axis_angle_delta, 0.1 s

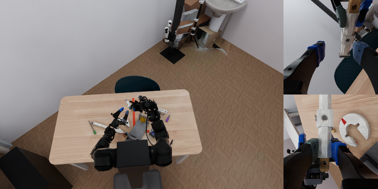R 382 6 210, 16 73 -66, -16 -64 -75, 19. L 377 57 196, 75 -59 30, -16 -60 -78, 45. Camera -162 -38 1334, 50 -3 -86, -8 -100 -1

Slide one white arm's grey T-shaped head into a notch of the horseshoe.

right position: 0.2 0.8 0.4; rotation: 0.92 0.31 0.23 1.6; gripper: 0.0
left position: 0.5 0.8 -0.8; rotation: 0.48 0.52 0.71 2.8; gripper: 4.5
